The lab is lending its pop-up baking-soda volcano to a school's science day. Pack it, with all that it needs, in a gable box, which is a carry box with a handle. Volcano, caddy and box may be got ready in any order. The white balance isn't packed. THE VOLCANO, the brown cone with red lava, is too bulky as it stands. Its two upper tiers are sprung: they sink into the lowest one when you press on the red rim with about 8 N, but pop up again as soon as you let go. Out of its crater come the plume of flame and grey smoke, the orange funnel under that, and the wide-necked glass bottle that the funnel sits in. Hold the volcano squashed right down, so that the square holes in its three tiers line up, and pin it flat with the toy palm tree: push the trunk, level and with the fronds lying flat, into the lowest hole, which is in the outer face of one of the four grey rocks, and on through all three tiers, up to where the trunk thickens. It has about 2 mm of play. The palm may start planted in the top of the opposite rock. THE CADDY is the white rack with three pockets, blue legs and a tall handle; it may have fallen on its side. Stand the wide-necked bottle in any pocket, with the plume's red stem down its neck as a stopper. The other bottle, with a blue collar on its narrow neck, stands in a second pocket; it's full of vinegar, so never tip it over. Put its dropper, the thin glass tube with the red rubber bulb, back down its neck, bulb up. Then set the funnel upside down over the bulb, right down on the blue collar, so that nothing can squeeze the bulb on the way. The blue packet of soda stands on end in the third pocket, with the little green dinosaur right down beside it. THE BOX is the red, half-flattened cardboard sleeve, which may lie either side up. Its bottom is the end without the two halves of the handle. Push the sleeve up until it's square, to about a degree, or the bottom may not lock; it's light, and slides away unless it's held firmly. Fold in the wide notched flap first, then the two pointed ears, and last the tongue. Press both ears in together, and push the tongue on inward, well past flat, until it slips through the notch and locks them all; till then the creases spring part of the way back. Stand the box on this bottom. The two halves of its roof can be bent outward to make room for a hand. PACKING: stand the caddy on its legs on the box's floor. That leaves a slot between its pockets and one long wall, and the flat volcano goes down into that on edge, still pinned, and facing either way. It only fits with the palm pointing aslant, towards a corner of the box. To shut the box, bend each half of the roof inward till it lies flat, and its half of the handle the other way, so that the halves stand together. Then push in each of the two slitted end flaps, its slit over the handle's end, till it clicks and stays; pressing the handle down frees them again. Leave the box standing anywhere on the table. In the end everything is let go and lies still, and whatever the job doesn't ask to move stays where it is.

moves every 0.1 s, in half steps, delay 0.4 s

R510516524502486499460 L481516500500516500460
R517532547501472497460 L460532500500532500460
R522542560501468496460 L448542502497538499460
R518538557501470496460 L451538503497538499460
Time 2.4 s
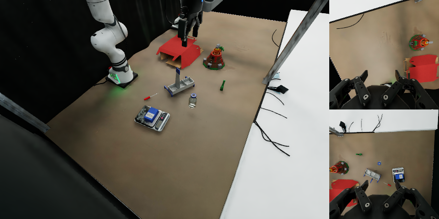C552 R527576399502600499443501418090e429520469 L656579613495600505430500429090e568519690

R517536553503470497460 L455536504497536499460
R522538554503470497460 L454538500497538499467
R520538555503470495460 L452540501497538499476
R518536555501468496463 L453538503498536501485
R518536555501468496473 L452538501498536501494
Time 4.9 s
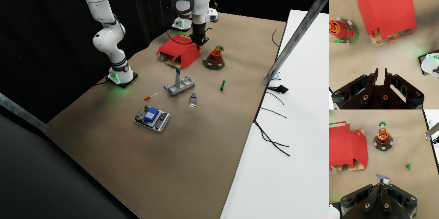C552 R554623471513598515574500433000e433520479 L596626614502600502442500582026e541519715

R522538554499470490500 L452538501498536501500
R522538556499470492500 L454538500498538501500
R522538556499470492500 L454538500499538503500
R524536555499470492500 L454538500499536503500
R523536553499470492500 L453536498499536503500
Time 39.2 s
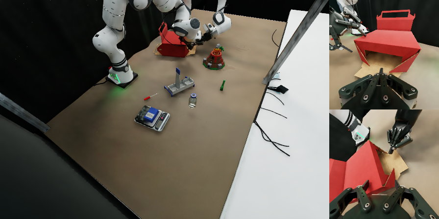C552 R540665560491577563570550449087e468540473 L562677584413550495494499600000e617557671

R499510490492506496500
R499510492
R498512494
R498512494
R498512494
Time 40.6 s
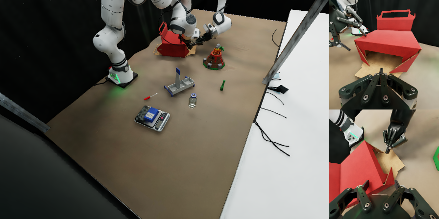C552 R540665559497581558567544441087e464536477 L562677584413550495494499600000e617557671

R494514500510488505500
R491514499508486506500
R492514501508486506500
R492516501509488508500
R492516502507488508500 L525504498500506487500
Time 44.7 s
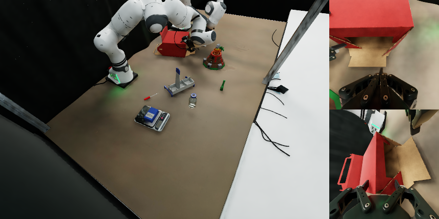C552 R537669567448554566556580479087e486566473 L575679591460591510524499597000e591534668

R498516494 L463500508
R498516494 L465500503
R498516494 L465500503
R498516494 L463500503
R498516494 L463500502
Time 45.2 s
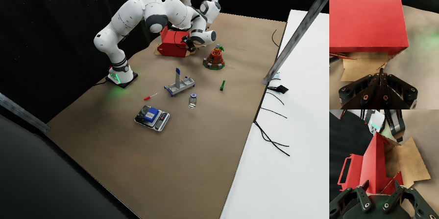C552 R537669567448554566556580479087e486566473 L565679597458590510523500597000e588531671

R498516494 L477500501
R498516494 L492500501
R498516494 L527500485
R498516494 L550500473
R498516494 L565500467502502499500
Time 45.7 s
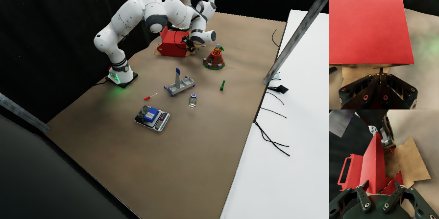C552 R537669567448554566556580479087e486566473 L555679598458590510523500597000e586530670

R498516494 L559502468
R498516494 L555500470501500497500
R498516494 L557500469499500496500
R498516494 L552506473
R498516494 L545510475
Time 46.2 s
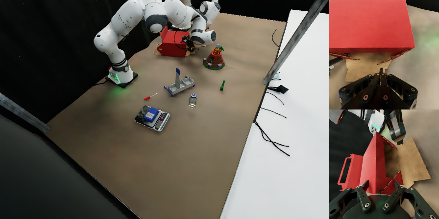C552 R537669567448554566556580479087e486566473 L563679594458590510523500597000e588532669

R498516494 L520522483501500497500
R498516494 L499532492501500496500
R498516494 L484538497500500494500
R498516494 L487540498
R498516494 L497524499
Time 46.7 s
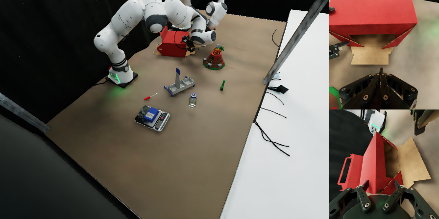C552 R537669567448554566556580479087e486566473 L578680587460591509523500597000e593537667

R498516494 L501510497
R498516494 L497498499
R498516494 L489498504
R498516494 L485500505
R498516494 L486500502
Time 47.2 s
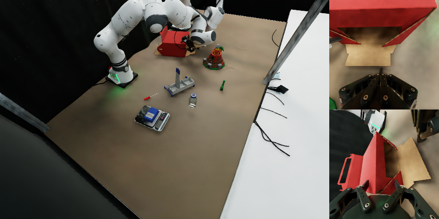C552 R537669567448554566556580479087e486566473 L576688586462592509523500597000e595540663

R498516494 L492500501
R498516494
R498516494 L496496499504500511500
R498516494 L494494500506500525500
R498516494 L496492499508500531500
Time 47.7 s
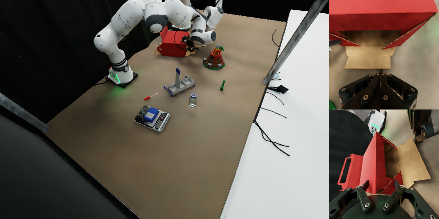C552 R537669567448554566556580479087e486566473 L574687587463592509524500597000e595540663

R498516494 L499496498507500527500
R498516494 L493494498505500523500
R498516494 L490492495505500523500
R498516494 L494492500506500525500
R498516494 L494492500507500527500
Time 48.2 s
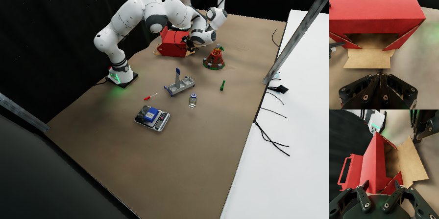C552 R537669567448554566556580479087e486566473 L573686588451586512523499597000e600543663

R498516494 L491490499504500526500
R498516494 L491490499504502526500
R498516494 L490490501505500523500e532542502
R498516494 L489492499507500521500
R498516494 L488492502504500520500
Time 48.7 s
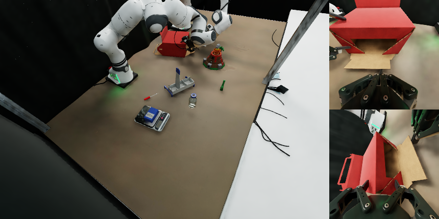C552 R537669567448554566556580479087e486566473 L571684588431571517523499597000e609553663

R498516494 L488490502504502518500
R498516494 L485490500502484514500
R498516494 L485494500503470510500
R498516494 L490498507499476504500
R498516494 L490494503499484503500
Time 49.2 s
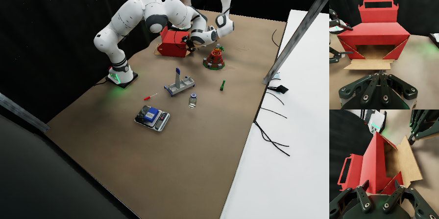C552 R537669567448554566556580479087e486566473 L568682588420557520524500597000e615562663

R498516494 L487492492500484500500
R498516494 L486492494500484500500
R498516494 L489490499500486500500
R498516494 L495492497501492502500
R498516494 L497498499
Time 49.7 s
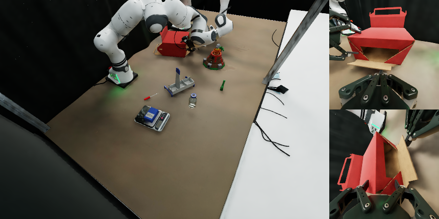C552 R537669567448554566556580479087e486566473 L566681589414550506507500600000e618561669

R498516494
R498516494
R498516494
R498516494
R498516494
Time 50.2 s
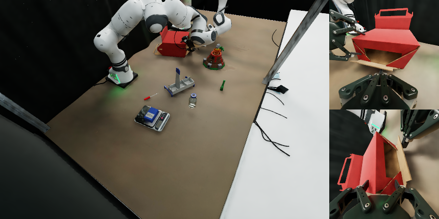C552 R537669567448554566556580479087e486566473 L563679588413550498498500600000e618558672

R498516494
R498516494
R498516494
R498516494 L495498497500498500500
R498516494 L492496496500494500500
R499514490501500496500 L489494493499490498500
R500514485504500494500 L490492495499490498500
R498512482508502493500 L493492498499494498500
R500512479506500492500 L493494498
R501512483506502492500 L495496497498498501500
R501512485506502492500 L495494497
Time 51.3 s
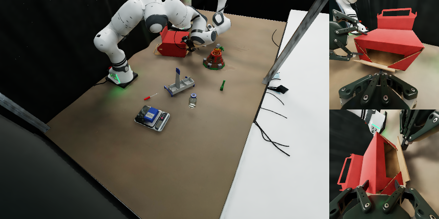C552 R537668567448554566557580480087e486566472 L562679586413550495494499600000e618558672

R503512482508502491500 L493494498500496500500
R502512480506500492500 L493494498
R504512486498504488500 L493496498
R508510491491508486500 L495494497
R508510491488512483500 L496496499
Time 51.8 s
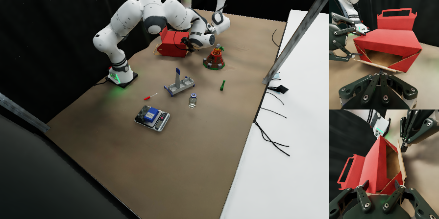C552 R537668565452549572560579487087e485565468 L561678586414550492491499600000e617556673

R508510491489510485500 L497496499
R506510492492510488500
R505510490490510489500
R505510490489512487500
R505508490487512487500
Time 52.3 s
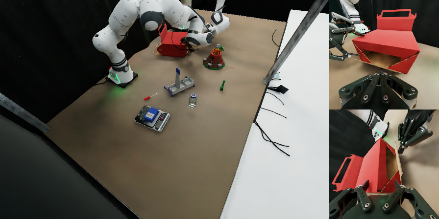C552 R538667562460555573567572482087e481559466 L560677585414550492490499600000e617556673

R505508490488510489500
R503508491488510489500
R503508491488512489500
R503508489486512490500
R503508489487510492500
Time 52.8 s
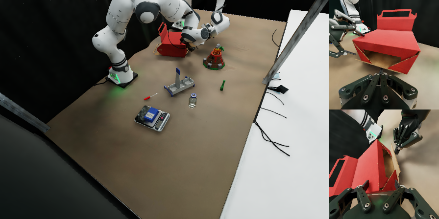C552 R539666561472564572571564470087e476550467 L560677585414550492490499599000e617556673

R501508489487510494500
R501508489489512493500
R501508489487512492500
R501508489487512494500
R501508489488510495500
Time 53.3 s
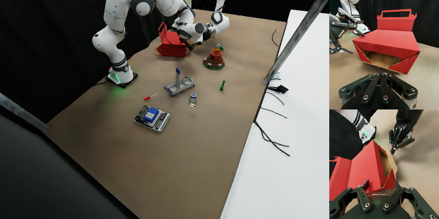C552 R540666560483572567572556458087e471544470 L560677585414550492490499599000e617555673

R499510492491510497500
R499510492491510497500
R499508490488510495500
R499508490488510495500
R499510492491506497500
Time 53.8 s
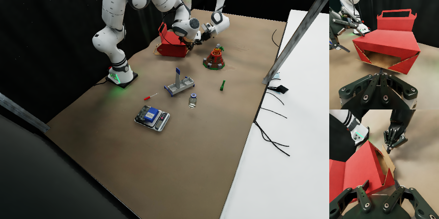C552 R540665558493578562569549447087e466538473 L560677585414550491490499599000e617555673

R500510494
R499512496
R498512494
R498512494
R498512494
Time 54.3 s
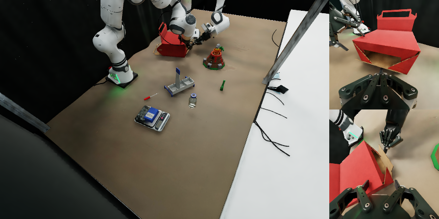C552 R540665557499582557567543439087e463535477 L560677585414550492490499599000e617555673

R498512494
R498512494
R497514497 L493498490
R497516497 L488496481500498500500
R497516497 L483496472
R497516497 L482498470
R497516497 L483498472
R497516497 L483498474
R496516495 L481498475
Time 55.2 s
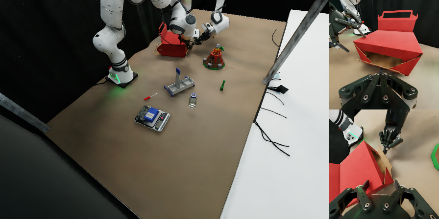C552 R540665557499582557567543439087e463535477 L558676583414550491489499599000e617555672

R496516495 L479498475
R496516495 L477498480
R496516495 L477498486
R496516495 L475500493
R496516495 L472502498
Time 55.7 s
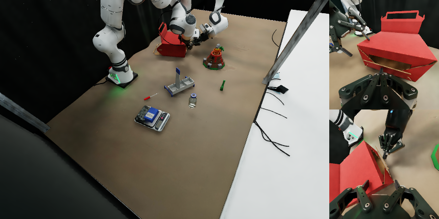C552 R540665557499582557567543439087e463535477 L554675578414550491489499599000e616556669

R496516495 L473504502
R496516495 L478504503
R496516495 L480506502
R496516495 L476506504
R496516495 L474506504
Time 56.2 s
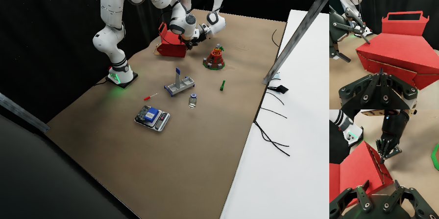C552 R540665557499582557567543439087e463535477 L547674576414550491489499599000e615556667

R496516495 L476508504
R496516495 L486506502
R496516495 L494504500
R496516495 L515494501
R496516495 L537486503
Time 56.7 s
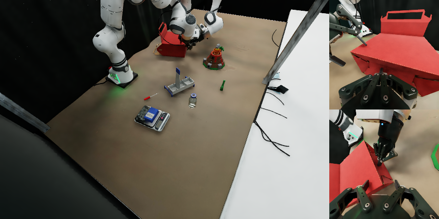C552 R540665557499582557567543439087e463535477 L543675577414550491489499599000e614556667

R496516495 L554478506
R496516495 L555478508
R496516495 L527492504
R496516495 L523494501
R496516495 L525494500
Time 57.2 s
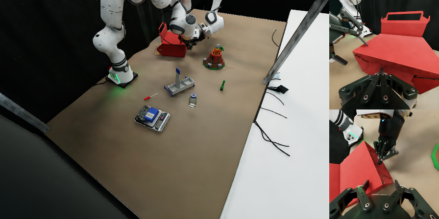C552 R540665557499582557567543439087e463535477 L547673577414550490489500599000e614555668

R496516495 L536488501
R496516495 L522494503
R496516495 L513498502
R496516495 L513498500
R496516495 L519496500
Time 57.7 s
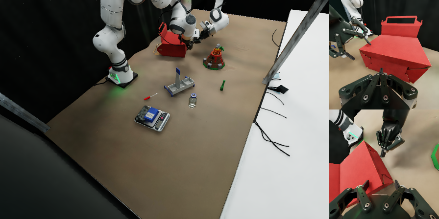C552 R540665557499582557567543439087e463535477 L556669578414550490489500599000e614553672

R496516495 L519496500
R496516495 L511500501
R496516495 L510500499
R496516495 L513498500
R496516495 L515496501
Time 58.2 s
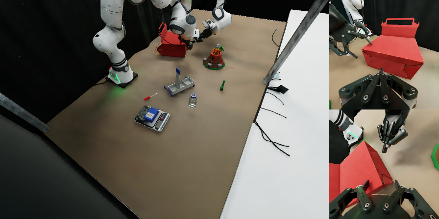C552 R540665557499582557567543439087e463535477 L560667579414550490489500599000e614552673

R496516495 L509498501
R496516495 L504502501
R496516495 L502504499
R496516495 L502504499
R496516495
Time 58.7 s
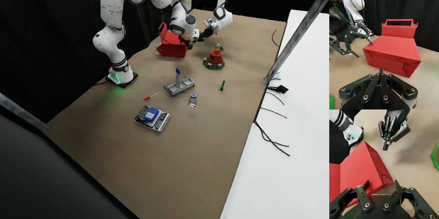C552 R540665557499582557567543439087e463535477 L562666579414550490489500599000e614551674

R496516495
R496516495
R496516495
R496516495
R496516495
R496492495
R496468495
R500454487498500501460 L488480483506494494540
R507448483498498501460 L476460466513490487540
R521478460496496499460 L465444457513488483540
R530498444492494501463 L464446461516488484539
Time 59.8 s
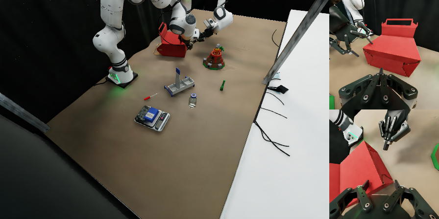C552 R540664557499583556567542439086e462535477 L562666579414550491489499599000e613550674

R536506436490492501473 L472454465515486487530
R538502442492492501483 L474454464515486487521
R536500442491492499493 L471450461514486485512
R533502441489492499500 L469450462516488484500
R533502441489492499500 L469454464517488486500
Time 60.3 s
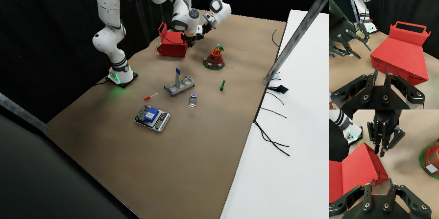C552 R544658547498585552569539439048e458531477 L556656570421561490479490597033e602541672

R535502440490494501500 L468460466517488486500
R535504440492494501500 L466464471516488484500
R537502440492492501500 L462466472516488484500
R535502440489492499500 L459470476514486485500
R535500440489492499500 L459476476514486485500
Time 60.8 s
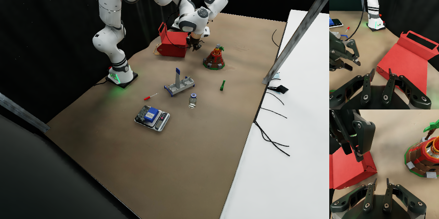C552 R552658533496589545574533441036e461534474 L549645560430571490467481592050e590533670

R535500440489492499500 L455482479512484484500
R537502440492492501500 L450484481510484484500
R537504438491492499500 L443490487510484484500
R535502440491492499500 L442494489512484484500
R533500441489494499500 L439498488511482482500
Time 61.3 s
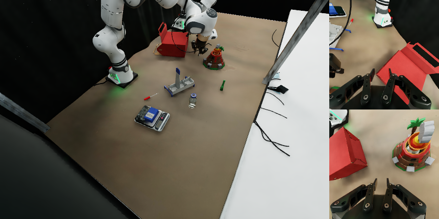C552 R562660515494593536578527444036e465538471 L537635552443582492451474583050e577529667

R535498440489494499500 L438500491509482482500
R537502440491492499500 L437502493510484484500
R537502440491492497500 L436502491510484484500
R537502440491492497500 L438502489510482484500
R535500440491494497500 L436502489510482484500
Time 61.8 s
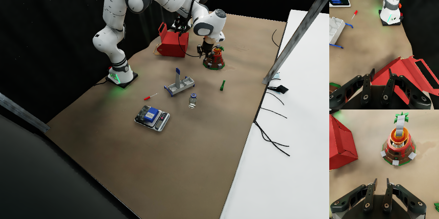C552 R571661499493596528582521447036e470543468 L520633548457590493435475572050e568528664

R535500440491494499500 L436502491509482482500
R537500438491492499500 L438500489507482483500
R535502440491492497500 L444500497507482483500
R537500440491494497500 L454500508507482483500
R535500438491494497500 L468500523505482484500
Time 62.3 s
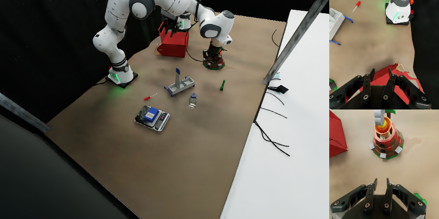C552 R581662483494598519586514452036e474549465 L502634546471596495421479558050e560530658

R537500438491492499500 L472500532503484484500
R535502440491492499500 L485500545503484484500
R537500440491494497500 L492498553501484485500
R522498465495496497500 L496498535501490491500
R517498469496496499500 L500500532499492492500
